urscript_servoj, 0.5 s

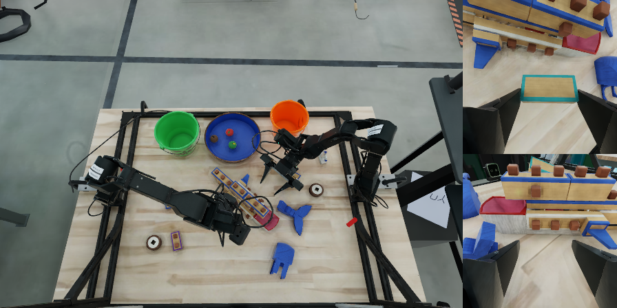R joints -30 106 36 6 -62 -62, 27 -121 46, -64 64 -42, 70 72 3, 63. L joints -18 112 83 -40 -11 -72, -116 22 93, 6 -40 -91, -58 -76 30, 63. Camera -297 9 1021, 43 1 -90, -1 -100 -2
servoj([-0.5311, 1.8568, 0.6336, 0.1130, -1.0809, -1.0778]) # right
rq_move(55) # right
servoj([-0.3200, 1.9472, 1.4556, -0.6943, -0.2006, -1.2575]) # left
rq_move(54) # left

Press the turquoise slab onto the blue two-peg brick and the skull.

servoj([-0.2712, 1.9154, 1.5460, -0.7682, -0.6063, -0.9766]) # left
rq_move(104) # left
